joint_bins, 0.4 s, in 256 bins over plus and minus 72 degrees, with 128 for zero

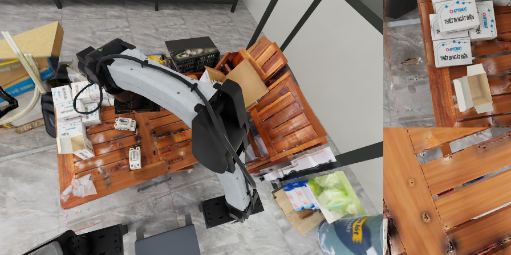R joints 41 124 114 -78 20 51, 361 9 113, 24 -24 -94, -20 -96 19, 87. L joints 14 77 99 -84 7 12, 276 277 306, 48 -1 -88, 0 -100 1, 98. Camera 47 -5 583, 40 -24 -88, -24 -96 15

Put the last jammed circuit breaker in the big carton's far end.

135 140 140 123 128 138 229 128 128 128 128 128 128 255
